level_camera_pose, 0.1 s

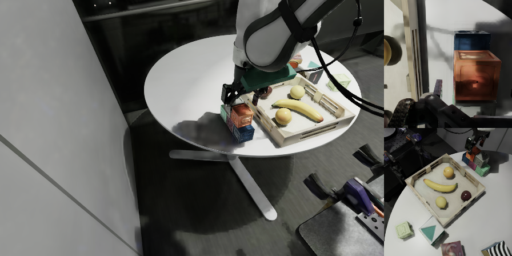R 135 436 501, 0 100 0, -95 0 -30, 85. Camera 547, -5 72 69, 100 7 0
R534609375500600500405500470085

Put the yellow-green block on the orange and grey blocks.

R548596380500600499404500472085
